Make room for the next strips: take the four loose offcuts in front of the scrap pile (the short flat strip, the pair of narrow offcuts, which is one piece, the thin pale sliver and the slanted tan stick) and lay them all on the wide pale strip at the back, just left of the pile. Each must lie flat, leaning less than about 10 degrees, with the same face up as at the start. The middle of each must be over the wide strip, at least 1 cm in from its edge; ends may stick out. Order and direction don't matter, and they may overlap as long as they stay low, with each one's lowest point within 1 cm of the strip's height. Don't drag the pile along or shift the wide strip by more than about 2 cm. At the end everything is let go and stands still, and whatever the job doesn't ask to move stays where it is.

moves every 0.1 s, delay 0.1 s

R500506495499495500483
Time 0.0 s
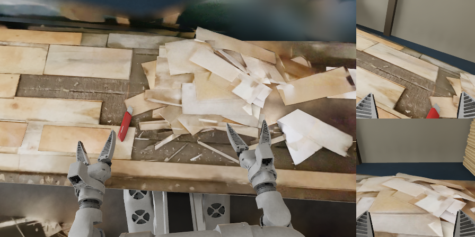C572 R563741319490538592599502510119e557699157 L433744306492540591593471521119e464698147

R500511491498491500483
R499517485497486499474
R499521482496482499485
R499524481496481499476
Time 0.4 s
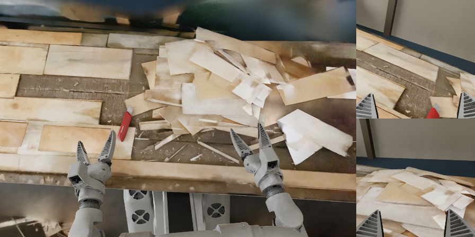C572 R564747315477541588597502525087e563700157 L433744306492540591593471521119e464698147

R498522482497481498485
R498521482497481498475e542505509
R499521482497481498485
R499522482497480497475
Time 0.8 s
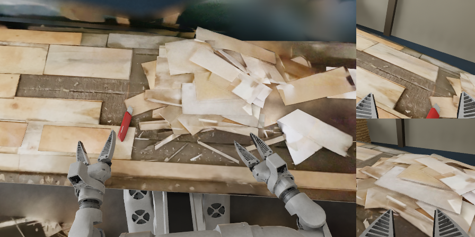C572 R564756307456547577587502549053e577703160 L433744306492540591593471521119e464698147

R499521482497480497484
R499516483497481497492
R500512483498481497500
R500512484498481497500
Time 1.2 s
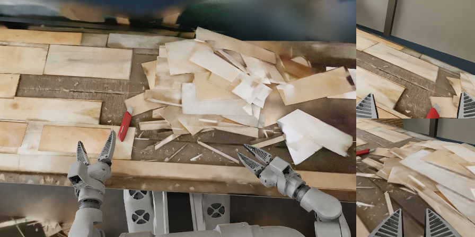C572 R563765299440553560571502570032e592704166 L433744306492540591593471521119e464698147

R501514486499483497500
R501511491499488498500
R501510494500492498500
R499510495500494498500
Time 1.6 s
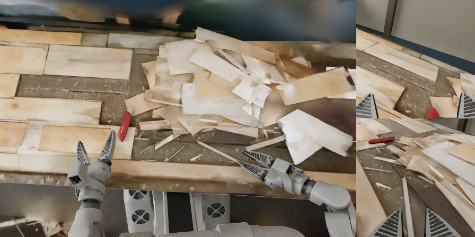C572 R564770293431556546556502583032e601705172 L433744306492540591593471521119e464698147

R499509495500495499500e514495508
R499507496500495499500e516493507
R500507496500496499500
R500506497500497500500
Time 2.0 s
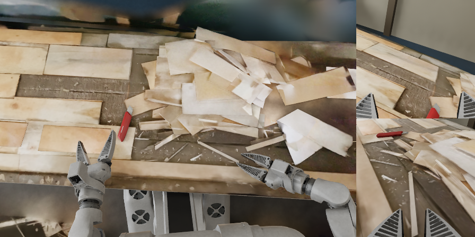C572 R564773292429557541550501586032e605704175 L433744306492540591593471521119e464698147

R500505498500497500500
R499505498500497499500e511495506
R499505498500497499500e512493505
R499503497
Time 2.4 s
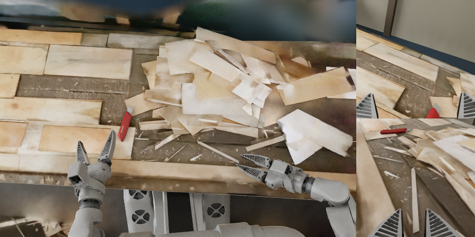C572 R564775291428558538547501588032e607704177 L433744306492540591593471521119e464698147

hold
hold
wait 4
R498500502500500500495
R496500503500500500495
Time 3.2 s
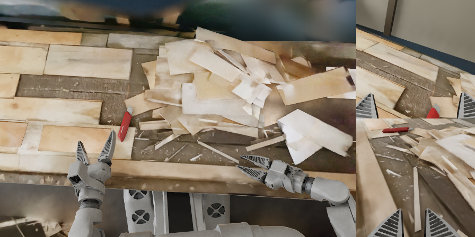C572 R563776290427558537546501589031e609703177 L433744306492540591593471521119e464698147

R495500504500500500491
R496501505500500500492
R496502505500500500494
R497502505e505498505
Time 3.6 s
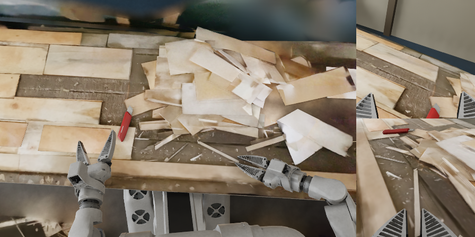C572 R562776291427558537546501589019e609703178 L433744306492540591593471521119e464698147

R497503504e506498505
R496503503
R496503503
R498502503
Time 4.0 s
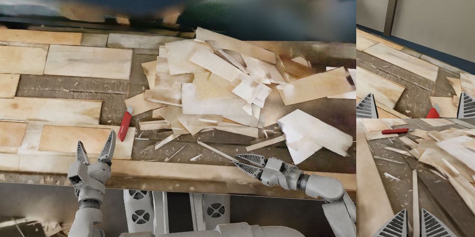C572 R560777293427557537546501589018e611703179 L433744306492540591593471521119e464698147

R498502503
R497504503
R497505504
R499504504
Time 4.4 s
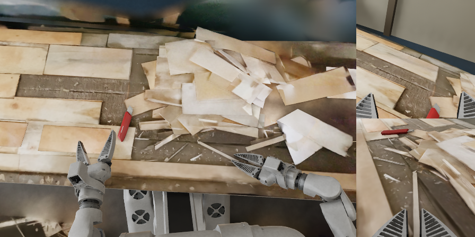C572 R559777293427557537546501589018e611703180 L433744306492540591593471521119e464698147

R500504504
R499505503
R498506503
R499505503
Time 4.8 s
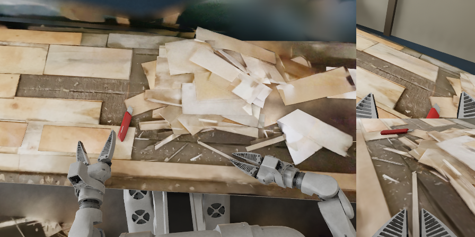C572 R557778295427557537546501589018e611705181 L433744306492540591593471521119e464698147

R500506503500499499500
R500507503
R499507503
R499504503
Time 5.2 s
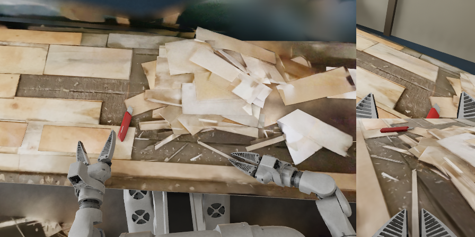C572 R556781295427557536545502589018e611706182 L433744306492540591593471521119e464698147

R501502503
R501502502
R501503501
R501503501
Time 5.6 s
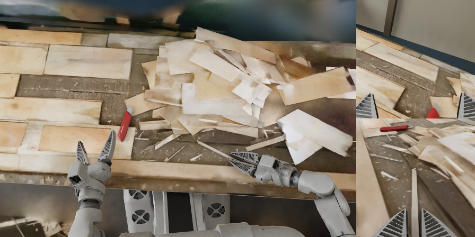C572 R556782296427557536545502589018e611706183 L433744306492540591593471521119e464698147

R501502501
R501502502
R501503502
R501503501
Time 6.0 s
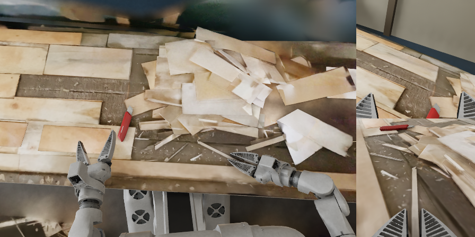C572 R556782295427557536545502589018e611707183 L433744306492540591593471521119e464698147

R501502501
R501502501
R501503502
R501503502
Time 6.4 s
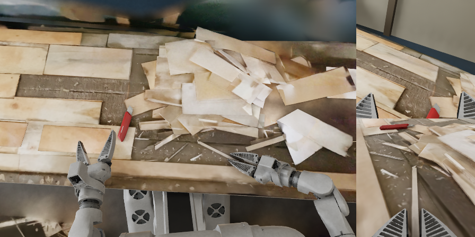C572 R556783295427557536545502589018e611707183 L433744306492540591593471521119e464698147

R501503502
R501503501
R501503501
R501502502
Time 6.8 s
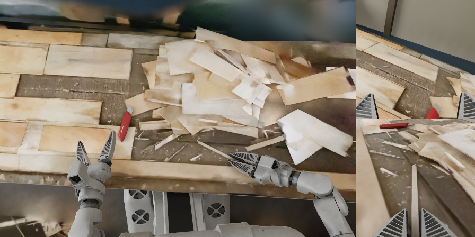C572 R556784295427557536545502589018e611707183 L433744306492540591593471521119e464698147

R500500500
hold
hold
R502501501
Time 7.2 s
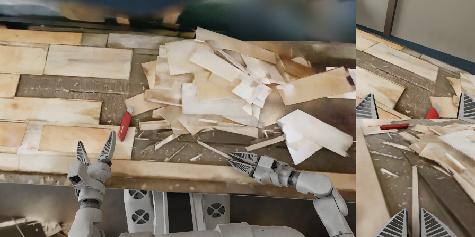C572 R556784295426557536545501589018e611707183 L433744306492540591593471521119e464698147

R502502501500500500495
R501503501500500500495
R501502501500500500493
R501502500500500500494
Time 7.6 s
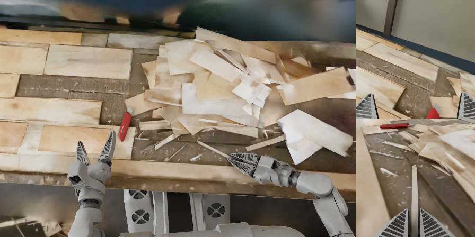C572 R556784296426557536545501589011e610708184 L433744306492540591593471521119e464698147

R501502500500500500495
R501502500500500500495
R501501500500500500495
R501501500499501500495
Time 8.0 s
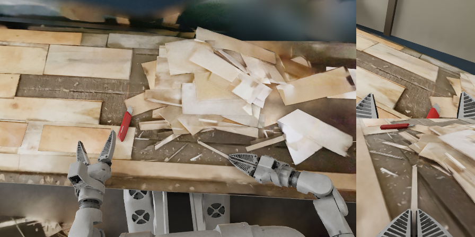C572 R556784296426557536545501589006e610708184 L433744306492540591593471521119e464698147

R500502500499500500505
R500501500
R504497498499500497507
R508492496497500495500
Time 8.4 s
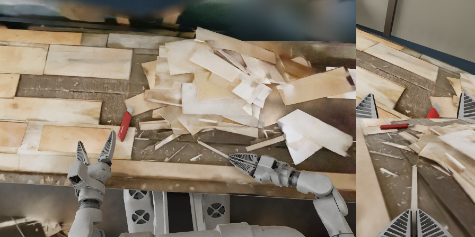C572 R556784296426557536545501589006e611707183 L433744306492540591593471521119e464698147

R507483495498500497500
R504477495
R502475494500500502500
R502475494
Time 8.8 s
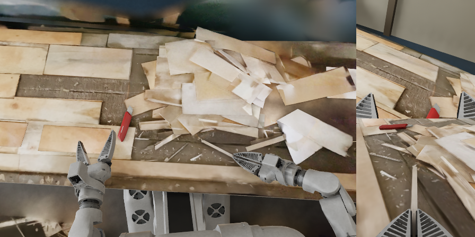C572 R559778295429560536545500589006e612704182 L433744306492540591593471521119e464698147

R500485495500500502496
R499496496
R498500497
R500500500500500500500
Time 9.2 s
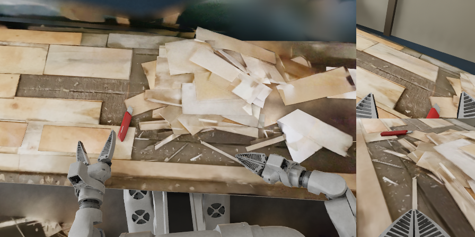C572 R560772294428559537546500589000e612701180 L433744306492540591593471521119e464698147

hold
R500500500500500500507
hold
R498501501500500500518
R496502502500500500518
R495503502500500500512
R496504503
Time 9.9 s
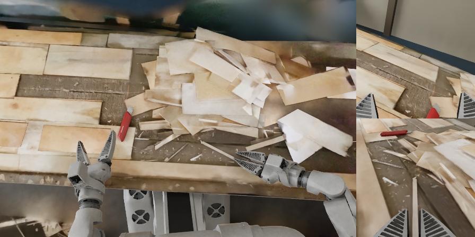C572 R560773295428559537546500589016e612702180 L433744306492540591593471521119e464698147

R497504502
R498504503
R498505503
R498505503
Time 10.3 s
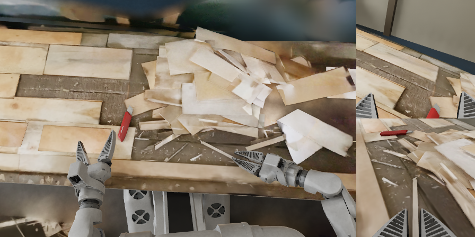C572 R558774295428559537546500589017e612703180 L433744306492540591593471521119e464698147

R498506502
R498506502500500501500
R498506502
R498503503
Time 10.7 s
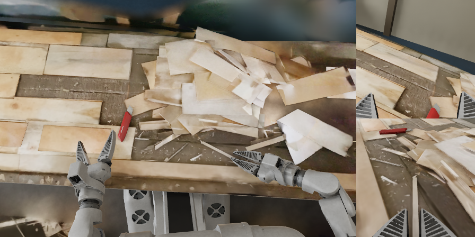C572 R558776296428559537546501589017e612704181 L433744306492540591593471521119e464698147

R498503503
R497504503
R497504503
R498503503
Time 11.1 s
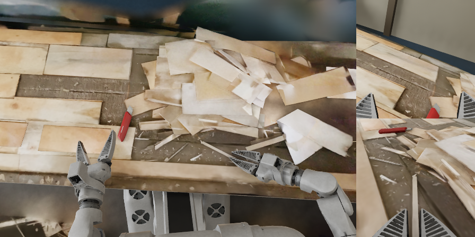C572 R557778296428558537546501589017e612705182 L433744306492540591593471521119e464698147

R498504503
R497504502
R497504503
R497505503
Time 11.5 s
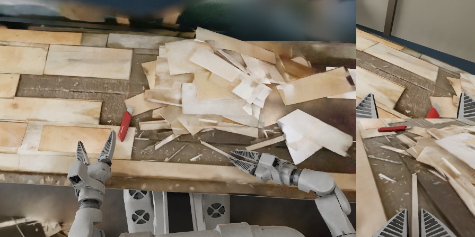C572 R556780297428558537546501589017e612706183 L433744306492540591593471521119e464698147

R499503502
R499502502
R499504502
R498505502
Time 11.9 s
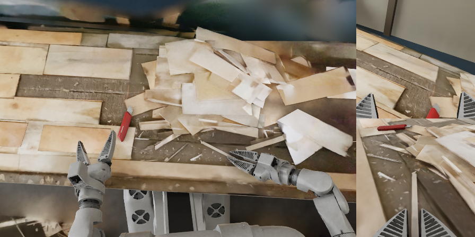C572 R556782297428558537546501589017e611707184 L433744306492540591593471521119e464698147

R498505502
R499503502
R499501502
R499501502
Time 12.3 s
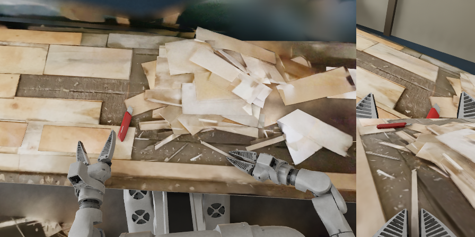C572 R555784297428558537546501589017e611707184 L433744306492540591593471521119e464698147

R499502501
R500502501
hold
R500502501
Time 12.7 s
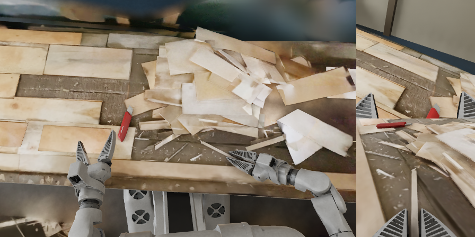C572 R555784297428558537546501589017e611708184 L433744306492540591593471521119e464698147

R500500500
hold
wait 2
R500502500500500500495
R500503500500500500495
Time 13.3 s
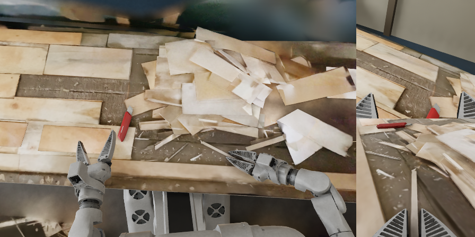C572 R555784298427558537546501589017e611708184 L433744306492540591593471521119e464698147

R500503500500500500493
R501502501500500500494
R501502501500500500495
R502502501500501500495
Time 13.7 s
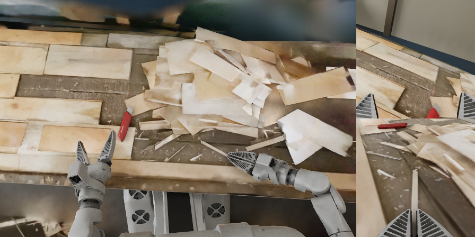C572 R555784297427558537545501589006e611708185 L433744306492540591593471521119e464698147

R501502501500501500495
R501502501500500499495
R501502500500500499505
R501502500
R501502500
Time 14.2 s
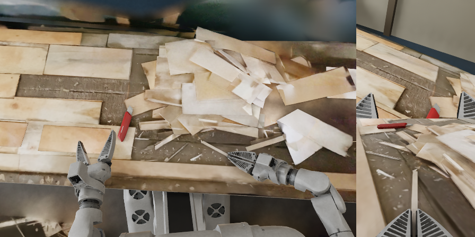C572 R555784298427558537545500589006e611708185 L433744306492540591593471521119e464698147

R501502500
R501498500498501498507
R502493500497501496500
R502484498498500498500
R502477496
R502473495500499502500
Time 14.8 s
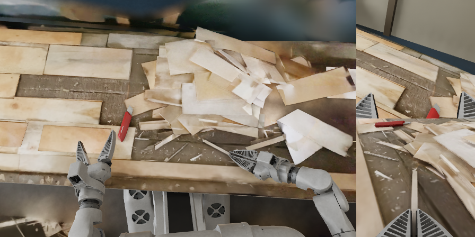C572 R556780298430561537546500589006e612705184 L433744306492540591593471521119e464698147

R502473494
R500484495
R498495496
R498499497
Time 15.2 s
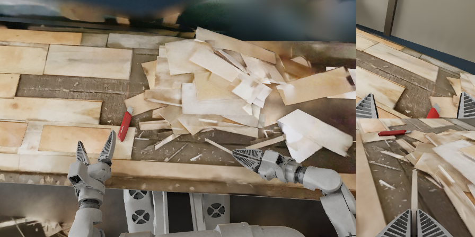C572 R557772297429560537546500589006e613703182 L433744306492540591593471521119e464698147

R498499498
R498499499
hold
hold
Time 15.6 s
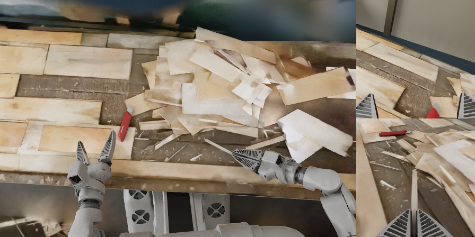C572 R557772297429560536546501589006e613703182 L433744306492540591593471521119e464698147

hold
R494495505500501501500
R488491510500502501500
R480488517501504500500
R474487521501504500500
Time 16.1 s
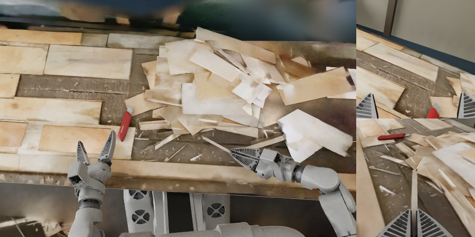C572 R554770299429559538548502588006e613703183 L433744306492540591593471521119e464698147

R471489523500504500500
R472491525501504499500
R472493526501504499500
R471493526501504500500
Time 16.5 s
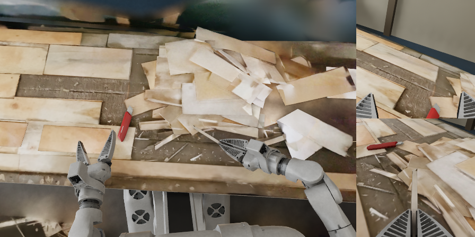C572 R544767307431560541552502585006e614706187 L433744306492540591593471521119e464698147

R472494527501504500500
R472494527501504499500
R473495528502504499500
R473494529502504499500
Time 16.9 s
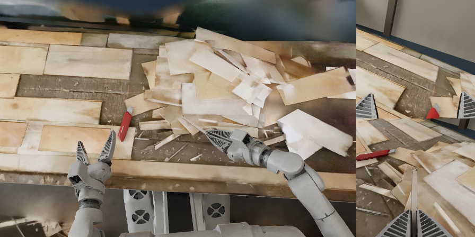C572 R531766316434560545558503581006e614714198 L433744306492540591593471521119e464698147

R473494529502505500500
R473493530502505500500
R473494530502505500500
R473493532502505499500
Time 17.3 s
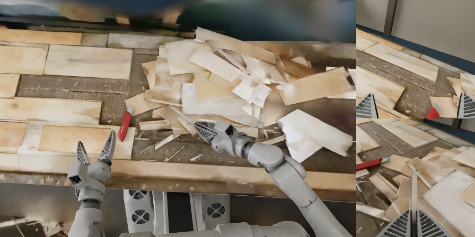C572 R519766325437560549563503578006e609723210 L433744306492540591593471521119e464698147

R473492531502505500500
R473491532502505500500
R473494531502505500500
R473493531502505500500
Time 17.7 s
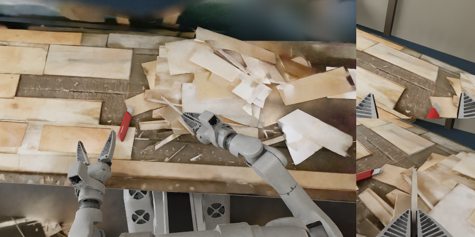C572 R508766335440560553567502574006e599732222 L433744306492540591593471521119e464698147

R474494532502505500500
R474494532502505500500
R474494531501506500500
R473494530501506500500
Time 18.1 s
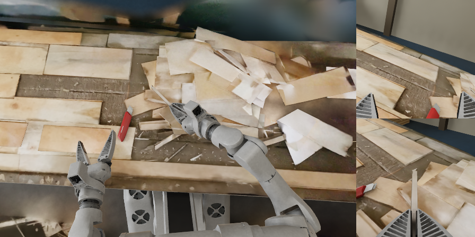C572 R497765345443560557572502570006e586738233 L433744306492540591593471521119e464698147

R472495529501505501500e469504526
R472495529501505501500e472501525
R472495530502505500500
R470493529502505500500
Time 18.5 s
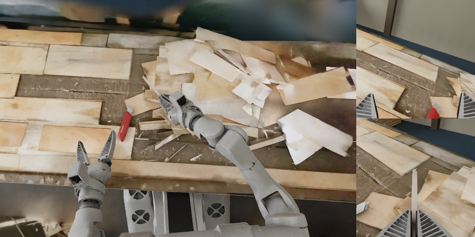C572 R487766353447560560576502565006e574740241 L433744306492540591593471521119e464698147

R472494529501505500500
R472495528501505501500
R472497528501505500500
R471495528501506501500
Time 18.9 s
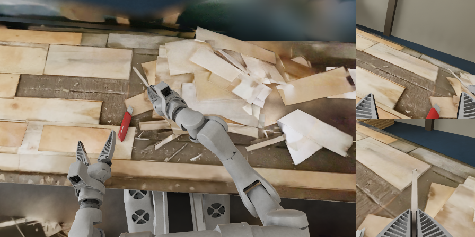C572 R474766364451560563580501560006e559739249 L433744306492540591593471521119e464698147

R470494529501506501500e473490520
R470496528502505501500e475488520
R472498529502505500500
R472501528501505500500
